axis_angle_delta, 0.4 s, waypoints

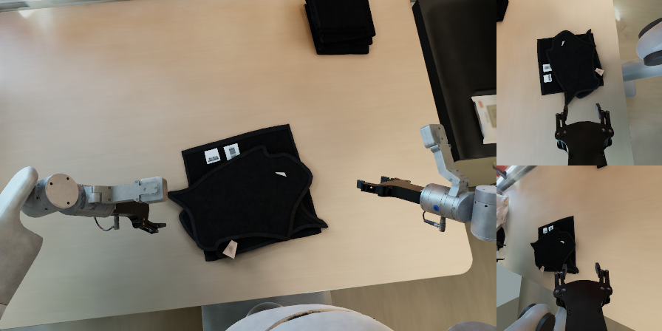R 332 -247 173, 43 47 -77, 13 -88 -46, 70. L 322 242 173, 1 -53 -85, -100 -5 2, 70. Camera 170 56 1032, 26 -3 -97, -10 -100 0

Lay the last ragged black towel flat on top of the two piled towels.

right position: 0.1 0.1 0.1; rotation: 0.13 -0.94 0.32 0.2; gripper: 7.0
left position: 0.8 1.4 0.7; rotation: 0.04 -0.99 0.15 0.8; gripper: 7.1
